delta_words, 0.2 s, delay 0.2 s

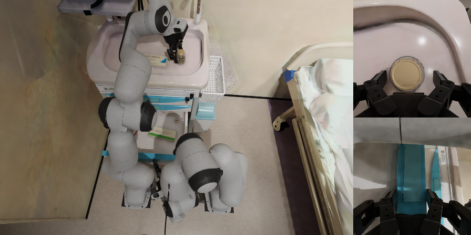R -106 1081 276, -43 -8 90, 0 -100 -9, 49. L 29 727 757, 33 94 -10, -30 0 -96, 78. Camera 1250, 2 88 47, 100 -2 0

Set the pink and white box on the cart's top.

R left 5 down 1 near 29 ccw 1 close 40 L left 38 up 36 near 12 tipnear 1 ccw 3 tipleft 1 open 7
